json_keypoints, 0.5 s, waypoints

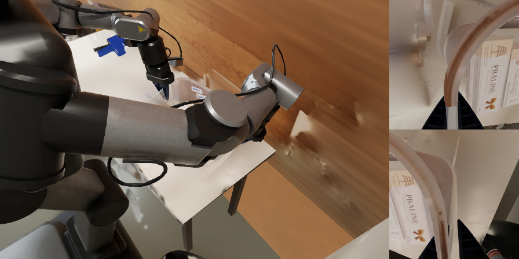R 459 -211 111, -7 22 -97, 23 -94 -24, 11. L 387 112 113, 5 -23 -97, 23 -94 24, 10. Camera 28 -535 806, 39 50 -77, 79 -61 0
{"right": {"points": [467.3, -237.8, 227.8, 455.2, -196.3, 114.8, 462.4, -225.3, 107.6]}, "left": {"points": [381.2, 139.5, 229.4, 390.3, 97.6, 116.3, 383.5, 126.1, 109.2]}}

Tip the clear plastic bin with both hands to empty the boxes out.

{"right": {"points": [469.4, -236.2, 233.0, 459.3, -198.5, 119.1, 464.0, -217.3, 114.2]}, "left": {"points": [383.5, 137.9, 235.1, 392.6, 99.6, 121.3, 388.1, 118.5, 116.3]}}
